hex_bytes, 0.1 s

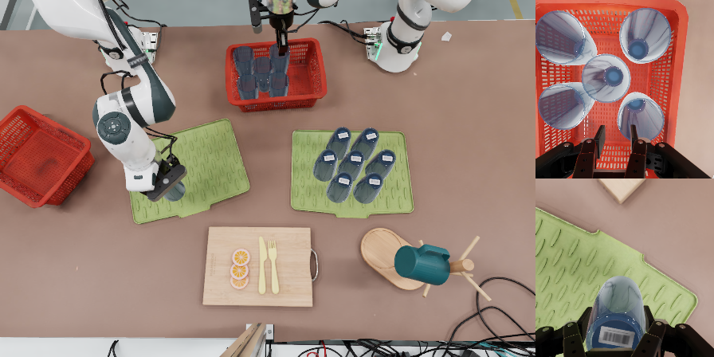R -344 928 339, -1 100 1, -68 0 -73, 67. L 18 864 801, 0 100 0, -11 0 99, 36. Camera 1040, -3 93 35, 100 3 0

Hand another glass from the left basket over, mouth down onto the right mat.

80B8018277E7800803B377FA7FE85E8008008009A7
